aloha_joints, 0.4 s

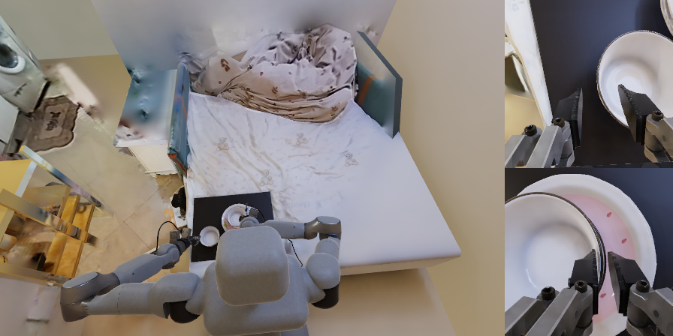R joints -18 66 -55 102 111 15 77, 431 14 102, 44 4 -90, -34 -92 -21, 14. L joints 23 -8 62 -113 -89 5 -15, 352 303 95, 47 -24 -85, -17 -97 18, 31. Camera -83 -5 1455, 54 -3 -84, -9 -100 -2
[0.403, -0.132, 1.085, -1.968, -1.561, 0.086, -0.263, 0.31, -0.312, 1.144, -0.966, 1.782, 1.942, 0.270, 1.338, 0.14]

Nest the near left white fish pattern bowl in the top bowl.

[0.410, -0.199, 1.090, -1.910, -1.560, 0.076, -0.271, 0.32, -0.302, 1.098, -0.962, 1.894, 1.928, 0.297, 1.396, 0.14]
